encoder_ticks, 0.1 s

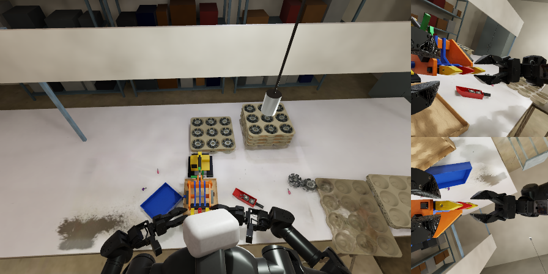R joints 8 -56 18 -118 24 -41 12, 309 -34 226, 26 96 -9, 38 -2 92, 26. L joints 35 39 15 -128 -24 -41 -31, 301 100 231, 43 -88 -20, -40 1 -92, 37. Camera -57 16 1258, 64 -3 -77, -5 -100 0
2141,1408,2253,711,2324,1579,2189,26,2447,2487,2220,587,1777,1579,1691,37

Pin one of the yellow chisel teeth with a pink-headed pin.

2174,1381,2218,714,2316,1561,2173,26,2447,2487,2220,587,1777,1579,1691,37
